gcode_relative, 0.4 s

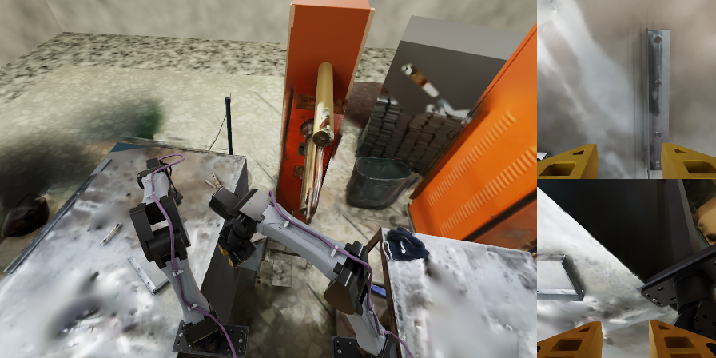R 177 189 182, -16 32 -93, -69 -71 -12, 23. L 386 479 64, 12 20 -97, 81 -58 -2, 30. Camera -94 67 852, 65 4 -76, 9 -100 2

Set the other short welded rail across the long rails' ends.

T1 G91 G1 X0.0 Y0.0 Z0.0 A0.0 B0.0 C0.0 S23.5
T2 G91 G1 X0.0 Y0.2 Z-0.6 A-0.1 B0.1 C-0.2 S31.3
